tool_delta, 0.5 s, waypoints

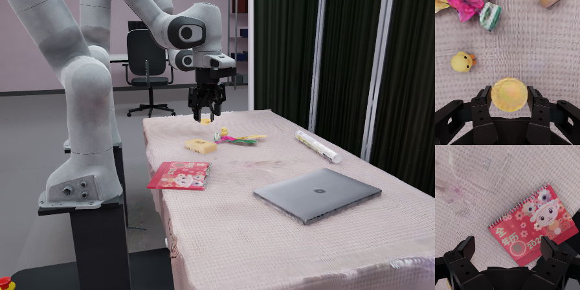R -31 276 1126, 0 100 0, -67 0 -75, 85. L -54 394 1568, -1 100 -1, -97 -1 -23, 46. Camera 470, 0 31 95, 100 0 0

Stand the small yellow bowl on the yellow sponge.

R500500500 L631561487500499499460
